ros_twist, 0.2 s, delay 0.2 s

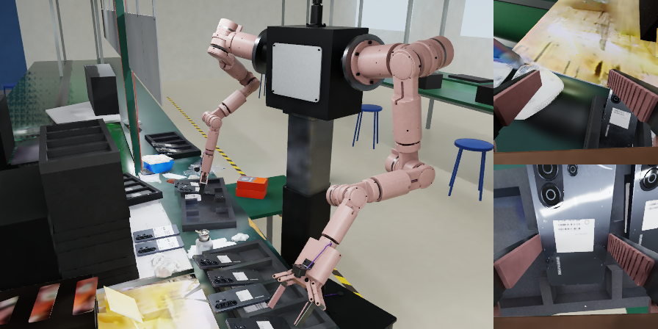R 122 -541 46, 20 -12 -97, -59 -81 -2, 79. L 570 447 192, 74 1 -68, -1 -100 -2, 81. Base. Camera 1145 1008 849, -60 -72 -34, -77 64 0

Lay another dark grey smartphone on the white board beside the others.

right_twist: {linear: {x: 0.190, y: 0.065, z: 0.019}, angular: {x: 0.03, y: 0.21, z: 0.23}}
right_gripper: {position: 0.065}
left_twist: {linear: {x: 0.000, y: 0.000, z: 0.000}, angular: {x: 0.00, y: 0.00, z: 0.00}}
left_gripper: {position: 0.081}
cmd_vel: {linear: {x: 0.000, y: 0.000}, angular: {z: 0.00}}
